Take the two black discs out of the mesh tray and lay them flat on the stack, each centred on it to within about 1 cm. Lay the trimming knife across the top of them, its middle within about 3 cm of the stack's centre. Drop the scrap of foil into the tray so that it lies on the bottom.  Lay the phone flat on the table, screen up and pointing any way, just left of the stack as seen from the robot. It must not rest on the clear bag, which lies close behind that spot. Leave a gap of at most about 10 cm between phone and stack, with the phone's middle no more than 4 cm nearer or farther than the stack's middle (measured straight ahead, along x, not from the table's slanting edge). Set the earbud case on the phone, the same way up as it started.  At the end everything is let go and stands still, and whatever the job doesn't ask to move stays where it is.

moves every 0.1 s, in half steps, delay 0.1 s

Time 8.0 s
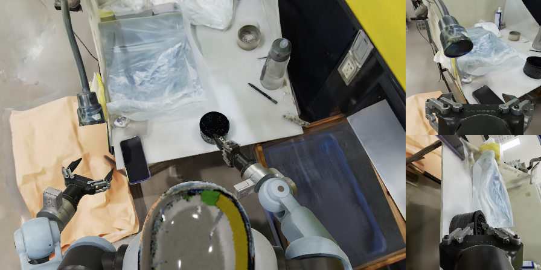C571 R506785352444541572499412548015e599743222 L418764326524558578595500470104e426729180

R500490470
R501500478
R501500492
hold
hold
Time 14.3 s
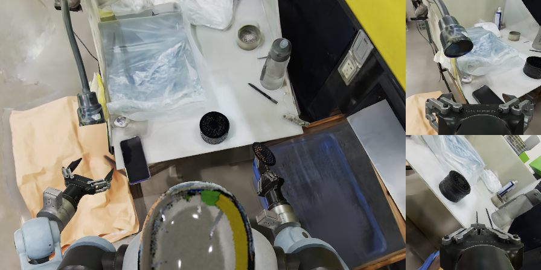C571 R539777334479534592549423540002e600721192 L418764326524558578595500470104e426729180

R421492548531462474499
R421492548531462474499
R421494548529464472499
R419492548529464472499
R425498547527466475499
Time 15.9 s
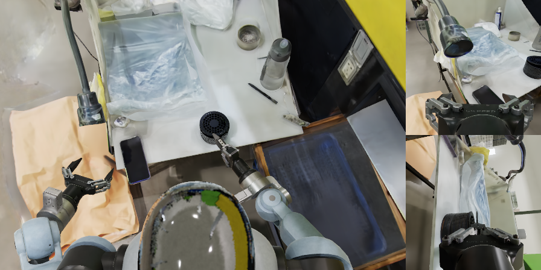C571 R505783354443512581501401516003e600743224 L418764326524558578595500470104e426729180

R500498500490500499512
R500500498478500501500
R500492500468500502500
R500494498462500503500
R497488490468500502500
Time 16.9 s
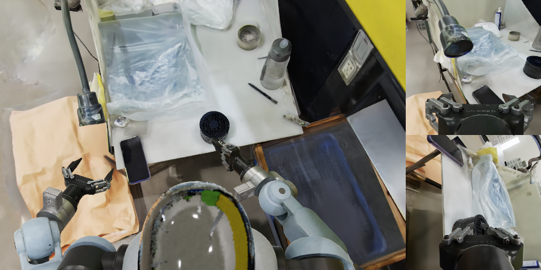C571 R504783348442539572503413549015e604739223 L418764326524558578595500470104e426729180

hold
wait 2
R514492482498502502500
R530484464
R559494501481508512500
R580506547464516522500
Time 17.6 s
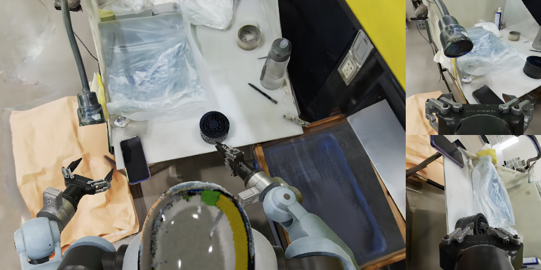C571 R510782344442541570509417555015e607736222 L418764326524558578595500470104e426729180

R597510585464522522505
R594514591462522523505
R594518591460522523505
R596514595462522523500
R596518593462522523500
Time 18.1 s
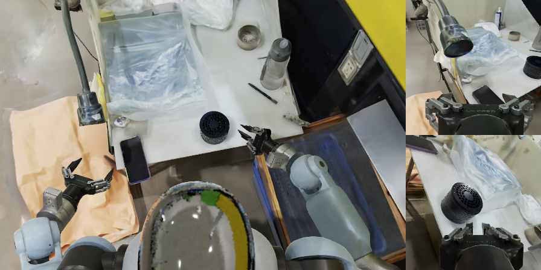C571 R532785365444553563537447577020e608739234 L418764326524558578595500470104e426729180

R596518595463522525500
R594518593461522525505
R596518591460522523505
R582514581466520520505e485506591
R571514568472518518500e484502583
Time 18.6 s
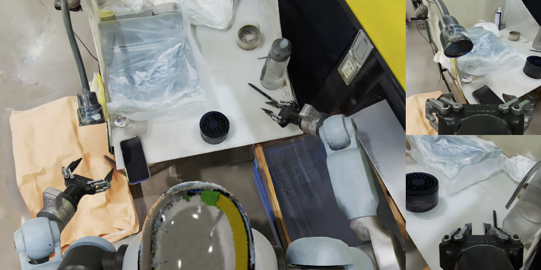C571 R555790387442561554558485580024e606741254 L418764326524558578595500470104e426729180

R548510549480512515500
R539508536485510510500
R516506518491504507500
R503504506
hold
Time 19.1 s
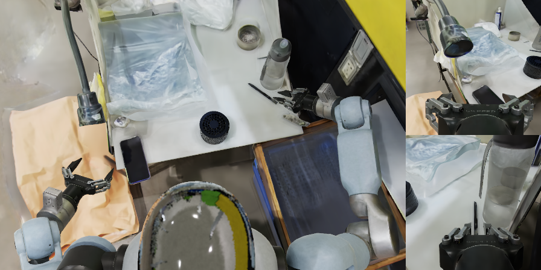C571 R563791394441563551564499577025e604741265 L418764326524558578595500470104e426729180

hold
hold
hold
hold
R489518507
R482536514
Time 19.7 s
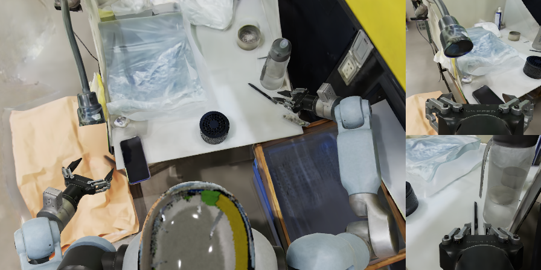C571 R562792395440562550564499577025e603741267 L418764326524558578595500470104e426729180

R476548515
R480550517
R486538514
R493528509
R499514506
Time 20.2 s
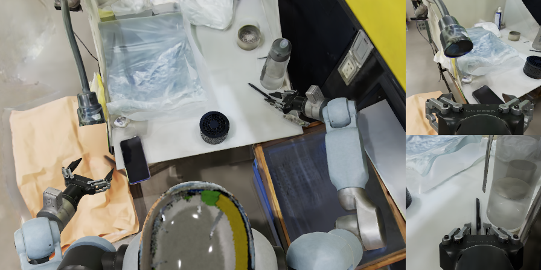C571 R556802398440562550564499577025e598744270 L418764326524558578595500470104e426729180

R500510502
R502510500500500498474
R502508498498500498474
R504508498498502498483
R504508498498502498490
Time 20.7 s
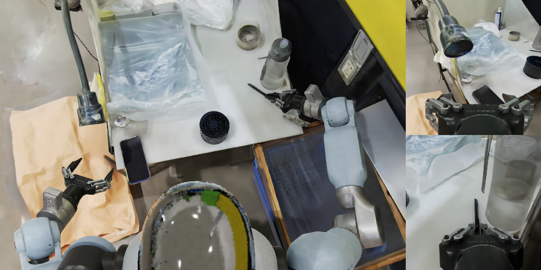C571 R556802399440562550564499577010e598744271 L418764326524558578595500470104e426729180

R503508496500500498490
R503508496500500498490
R503508496
R502506496
R502506496
R502506496
R502506496
R502506496
R502506496
R502506496
R502506496
R497482492
R493460489
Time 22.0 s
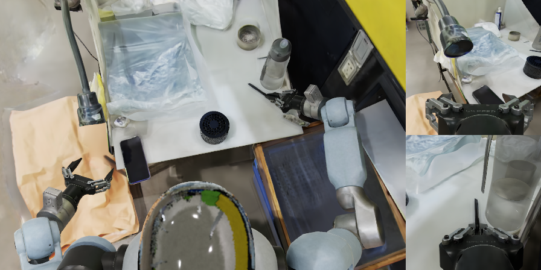C571 R556802398441563550564499577010e598744269 L418764326524558578595500470104e426729180

R464430472
R435408460
R415410444
R410416438
R403438431
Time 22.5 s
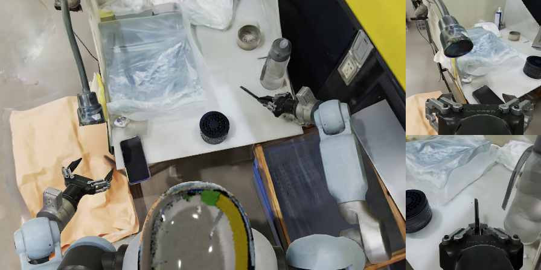C571 R543787386442564550565500576010e599746259 L418764326524558578595500470104e426729180

R397456428504500503490
R392470423
R396470422
R405474431
R414478436502500502490e609414521
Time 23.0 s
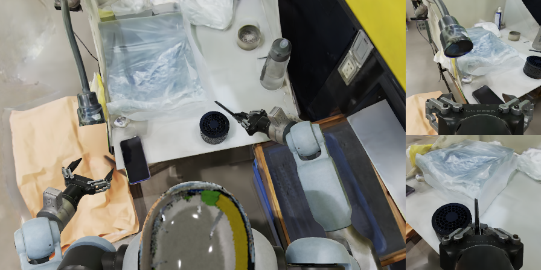C571 R518781368441562552566500575010e598747248 L418764326524558578595500470104e426729180

R444502454e586430528
R460516467e530472514
R476520485
R492516497
R500510502
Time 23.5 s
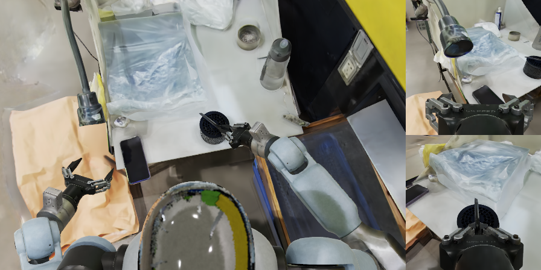C571 R511785361442563552566499575011e610739249 L418764326524558578595500470104e426729180

R498502502e516484514
R496496502500500502518e521480520
R498496502500498500518
R498496502500500500515
R496496500500500500506
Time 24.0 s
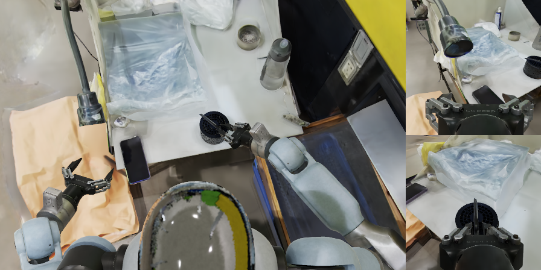C571 R511786362442563552566499575026e611737251 L418764326524558578595500470104e426729180

hold
hold
hold
hold
hold
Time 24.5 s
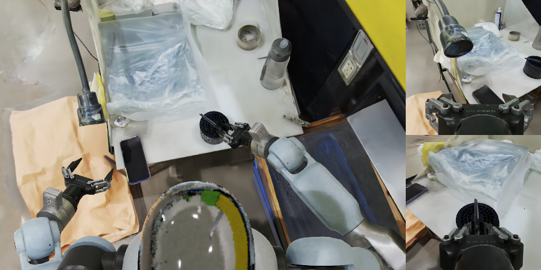C571 R510786361442563552566499575027e614734250 L418764326524558578595500470104e426729180

R511472495
R521444489504500500500
R570456494522494485500
R610486493539490473500e581392458
R634512492542490467507e579380450
R630522490542490465507
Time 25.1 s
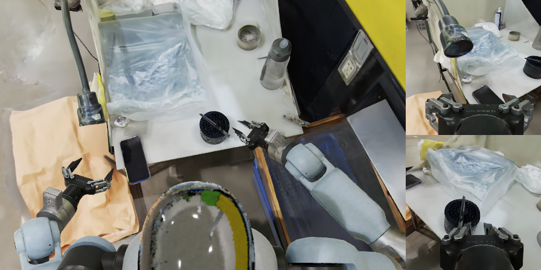C571 R531778361448558563559470575029e625718244 L418764326524558578595500470104e426729180

R632528492542490465508
R638530491542490465505
R640534493542492467506
R640540495540492467505e507468477
R639554499538494467505e495510474
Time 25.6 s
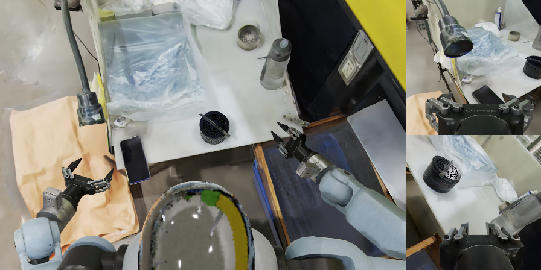C571 R563783360456541580536426557039e632700237 L418764326524558578595500470104e426729180

R640558507537496469500
R622566509527496477500
R609568515522498481500
R580550514516500486500
R560538511511502489500
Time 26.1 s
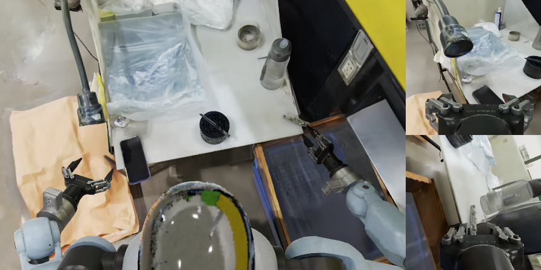C571 R589796362459528587517409537041e629709233 L418764326524558578595500470104e426729180

R529516507505500495500e487526495
R512508503
R504500502
hold
hold
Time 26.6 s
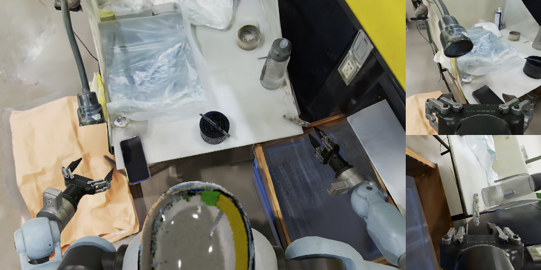C571 R593798363460526588515407534041e626715234 L418764326524558578595500470104e426729180

hold
R494506515500500500493
R488510530500500500493
R486508536500500500492
R488506534
R489506528
R491506521
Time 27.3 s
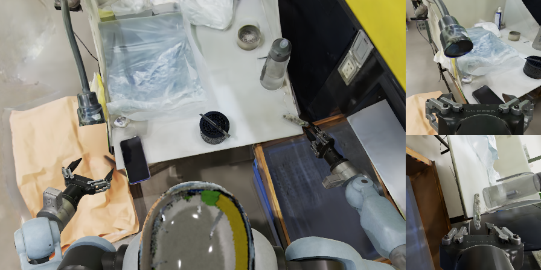C571 R589800370460526588515408535033e624720236 L418764326524558578595500470104e426729180

R495504513
R499502508
R500502504500500500492
R500500502500500500492
R500500502500500500484
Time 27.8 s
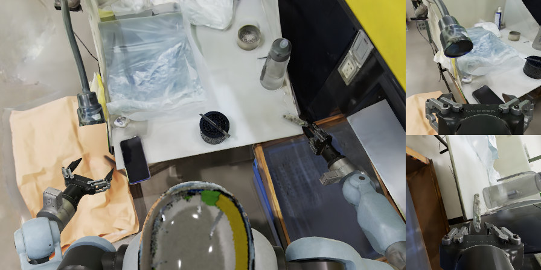C571 R588801372460526588515407535027e623722237 L418764326524558578595500470104e426729180

R500500502500500500484
R500500502500500500486
R500500500500500500489
R500500500500500500490
R500500500500500500494
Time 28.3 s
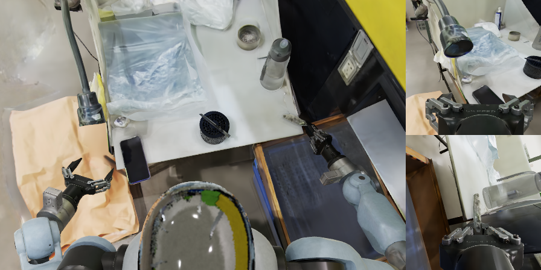C571 R589801372460526588515407535015e624720237 L418764326524558578595500470104e426729180

R506480483500502500494
R512460466498502502494
R507468443484510516490
R497486426471520528490
R484506415466522532490
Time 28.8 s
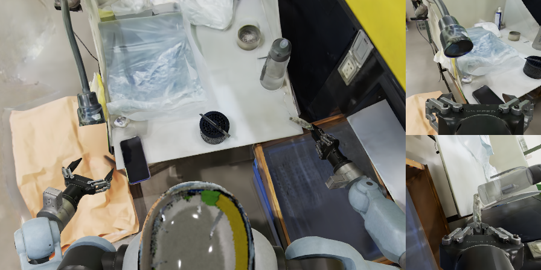C571 R593796362466532588529414543015e629709233 L418764326524558578595500470104e426729180

R480510420466524534490
R483512424466524534490e516438484
R483514424466524534490e515438494
R487522427466524532490
R485530429466522532490
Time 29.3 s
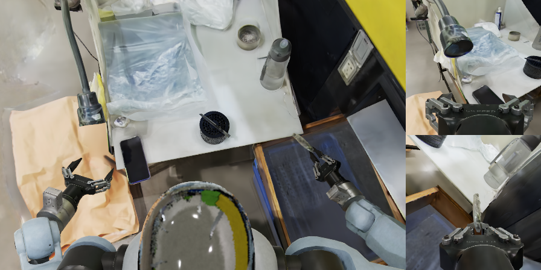C571 R591801343474550583564445554015e633694229 L418764326524558578595500470104e426729180

R488548435466524534490
R491564441466524534490
R498590454467524530490
R506610469471522528490
R508604483477520523490e459600459
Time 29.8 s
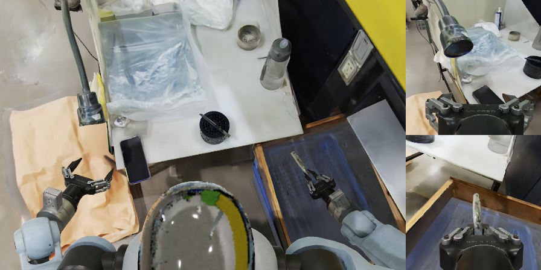C571 R589821329472565570586485549015e631698226 L418764326524558578595500470104e426729180

R515594492480518517490e458588473
R514564498487512512490
R512542501493508507490
R508522501496504502490
R504510500
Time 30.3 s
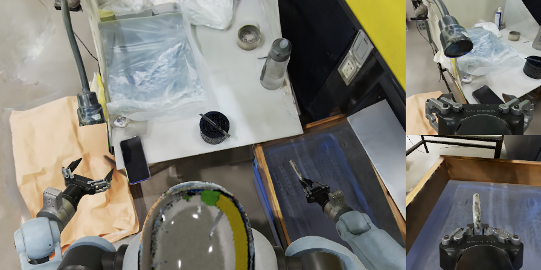C571 R590836327471570565591499541015e624713221 L418764326524558578595500470104e426729180

R502502500500502500532
R500502500500502500532
R500500500500500500526
R502500500500500500509
hold
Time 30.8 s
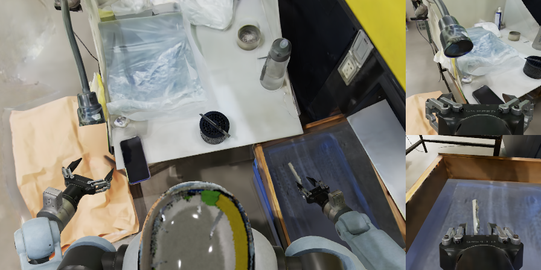C571 R591837327472570565591499541045e624713221 L418764326524558578595500470104e424729180

hold
hold
R502474498 L512516499488500503500
R503448496 L524530497475498507500
R499412494 L540532501469498508500e244346535
R495392491 L551550490461502511500
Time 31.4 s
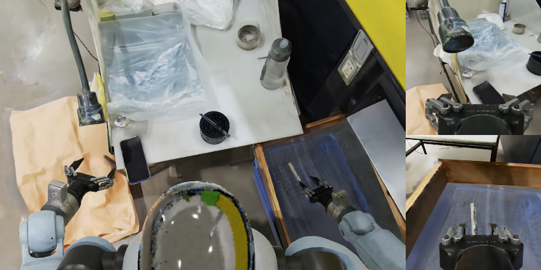C571 R593827326473570566592499539045e628703222 L421767327520567572596500474104e407720187

R486380488500496500508 L554568481451496512500e234334682
R482392486500496500508e528374529 L560576477445490513500e284382742
R474434483498496502506e502442482 L541560475459494511500e360418692
R474434481496500502524 L535558476459484511500e392430723
R470412488498500502523 L539552487461472507500
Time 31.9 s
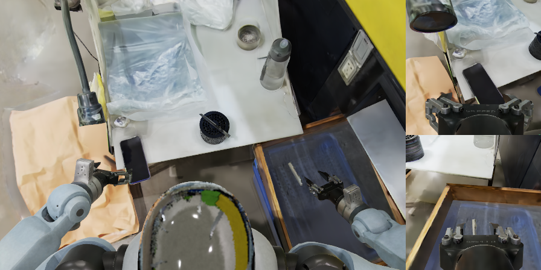C571 R591804324473571565592499540058e633680222 L431780324511588547599496485104e367702219

R465402494502498502534 L536544500464464504500
R467410496502498500522 L543546505464452502500e570702598
R473434497502500502521 L562544511468454498500e573672616
R478452499502500502512 L562534515471460497500e530554660
R490478497500500500507 L534522514484474500500
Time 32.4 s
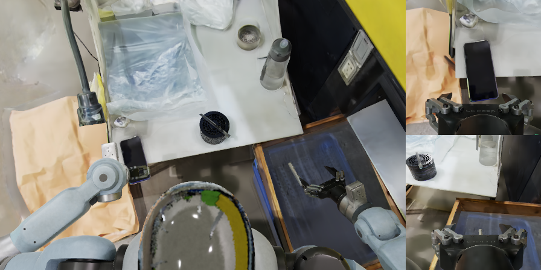C571 R585785323472571565592499540097e627676205 L442792321499598520597496523104e369719248

R492490499e493504489 L502512516491484505500
L504508502494492501500e495476545
L495500507
hold
hold
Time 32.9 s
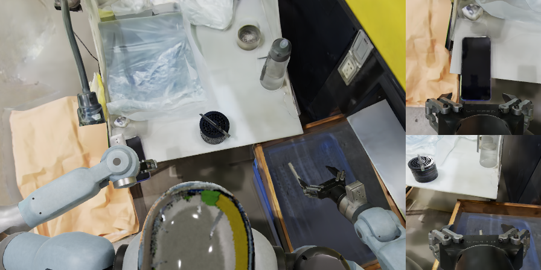C571 R585784323472570565591499540099e626676203 L442793323496599516596500530104e369716264

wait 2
L494510519
L488522536
L480532551
L479538557500502500500e504492530
L481538545e502488530
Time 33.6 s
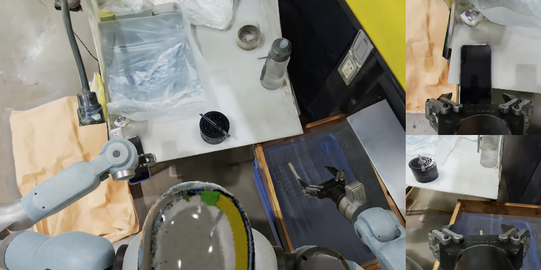C571 R584784323472570565591499541099e626676203 L440799332497599516596498528104e370717266

L482532530
L490526517
L496522515
L497514508e500490518
L498508504e498484518
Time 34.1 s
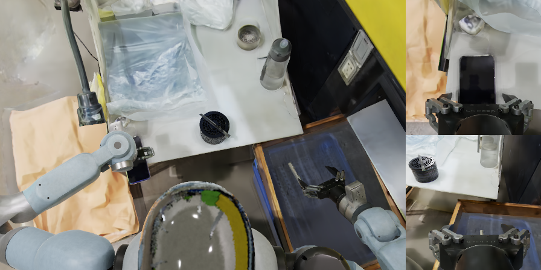C571 R584784323472570565591499541099e626676203 L438805337496599516596499528104e370716270

L496502502498500502460
L498502500498498502460
L500498500500500500460
L500496496500500500465
L501498494498500500473e495484509
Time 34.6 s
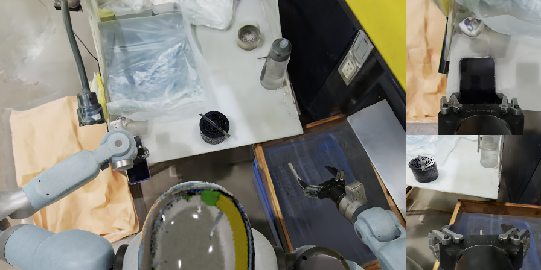C571 R584784323472570565591499541099e626676203 L437804338495599516596500528068e370714272

L502500496498500500473e495484509
L500500500500500500473
hold
L502472502500502500490
L504444503500506500490
